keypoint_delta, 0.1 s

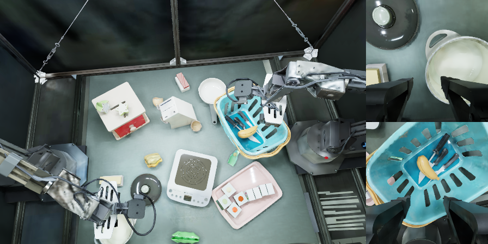R 242 683 304, -4 100 0, 17 1 99, 44. L -233 797 26, 1 100 0, 1 0 -100, 37. Camera 878, -2 93 38, 100 2 0

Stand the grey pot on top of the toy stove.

R499495500499501498508500506 L500500500500500505500500496
